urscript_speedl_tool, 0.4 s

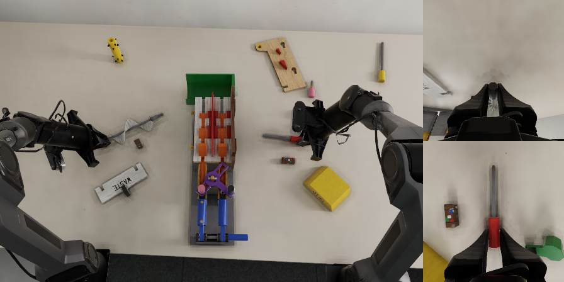R 238 825 342, -31 95 2, 17 3 98, 16. L -297 811 333, 44 87 22, -47 1 88, 12. Camera 840, -1 93 38, 100 1 0

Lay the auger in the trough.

speedl(in_tool([0.030, -0.002, -0.070, 0.00, 0.00, -0.01]), a=5) # right
rq_move(251) # right
speedl(in_tool([-0.039, 0.000, -0.062, 0.00, 0.00, 0.01]), a=5) # left
rq_move(255) # left
